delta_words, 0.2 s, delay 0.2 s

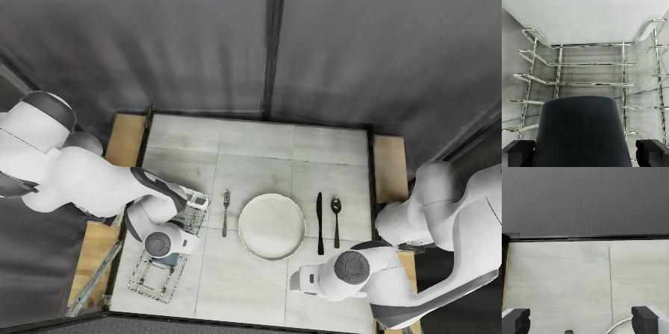R 220 981 -10, -1 99 -17, -100 1 8, 75. L -255 1168 180, -7 96 26, 95 14 -27, 76. Camera 1234, 1 94 34, 100 -2 0

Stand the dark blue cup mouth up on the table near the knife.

R tipaway 0 open 3 L right 2 tipaway 0 close 47
